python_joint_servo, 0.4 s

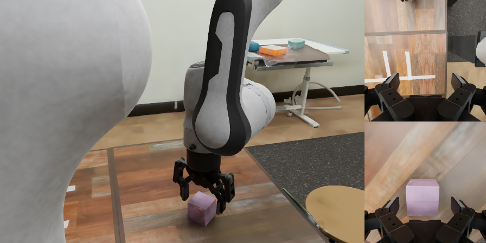R joints 24 38 2 -143 -14 180 42, 360 -43 45, -3 1 -100, -74 -67 1, 85. L joints 0 -40 -1 -154 0 112 46, 323 244 445, -4 2 -100, -100 4 4, 85. Camera -203 153 528, 88 -23 -42, -25 -97 0
right.servo_j([0.426, 0.663, 0.031, -2.499, -0.236, 3.145, 0.736])
right.gripper.move(0.085)
left.servo_j([-0.006, -0.699, -0.017, -2.689, 0.004, 1.954, 0.805])
left.gripper.move(0.085)

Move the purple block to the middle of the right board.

right.servo_j([0.472, 0.733, -0.005, -2.459, -0.229, 3.193, 0.751])
